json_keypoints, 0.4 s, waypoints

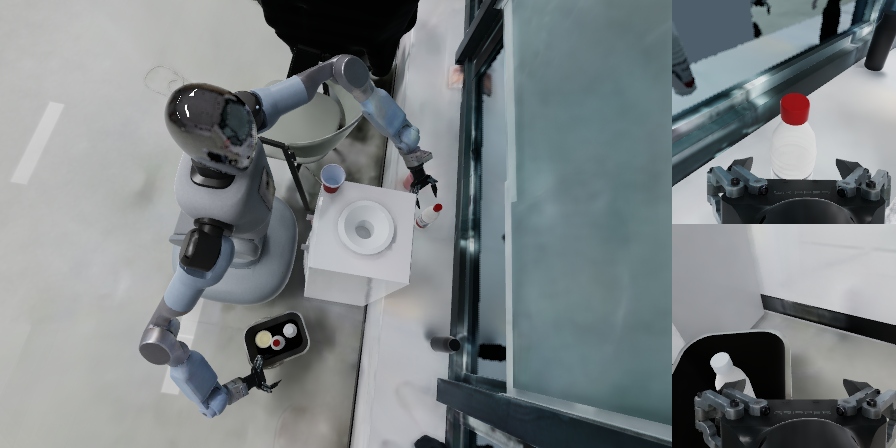R 204 -508 284, 64 43 -63, 48 -87 -10, 103. L 700 224 547, 54 -54 -64, -71 -70 0, 91. Camera 269 -379 1860, 5 32 -95, 98 15 10
{"right": {"points": [126.7, -559.2, 360.3, 174.3, -454.0, 290.5, 233.8, -561.4, 278.3]}, "left": {"points": [635.2, 289.9, 623.4, 660.7, 185.6, 546.4, 739.5, 263.4, 546.8]}}

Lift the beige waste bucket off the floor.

{"right": {"points": [122.2, -554.1, 351.6, 169.4, -448.9, 281.6, 229.0, -556.2, 269.1]}, "left": {"points": [635.4, 290.0, 623.6, 660.5, 185.4, 546.5, 740.0, 263.7, 546.9]}}
